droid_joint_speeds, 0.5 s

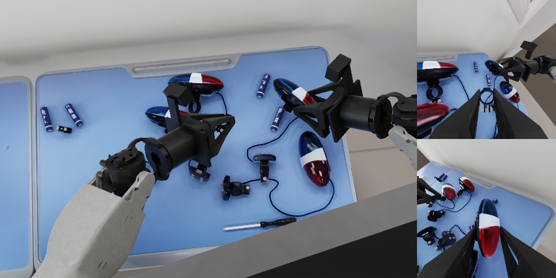R joints 25 -45 5 114 -45 -30 15, 435 -249 56, 59 55 -59, 49 -82 -28, 47. L joints 6 30 -43 -107 57 32 9, 439 -88 89, 30 -88 -37, -66 -47 59, 25. Camera 150 37 964, 29 -9 -95, -31 -95 0

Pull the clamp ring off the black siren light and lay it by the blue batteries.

[0.06, -0.06, 0.04, 0.03, 0.29, 0.10, -0.21, 0.99, -0.01, 0.15, 0.13, -0.11, -0.01, 0.14, -0.24, 1.00]
